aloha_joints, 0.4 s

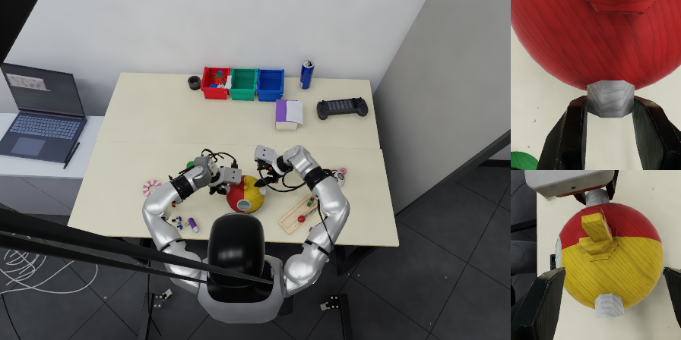R joints -101 -51 86 24 71 33 62, 328 -31 182, -5 71 -70, 97 -13 -21, 64. L joints -91 50 -76 5 -27 47 -68, 314 86 109, -1 -26 -97, -100 3 0, 28. Camera -110 -47 1058, 47 3 -88, 2 -100 -2
[-1.588, 0.877, -1.320, 0.095, -0.470, 0.818, -1.189, 0.33, -1.761, -0.898, 1.498, 0.421, 1.236, 0.572, 1.090, 0.77]

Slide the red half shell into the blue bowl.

[-1.588, 0.876, -1.319, 0.093, -0.476, 0.825, -1.183, 0.48, -1.761, -0.898, 1.498, 0.421, 1.236, 0.572, 1.090, 0.77]
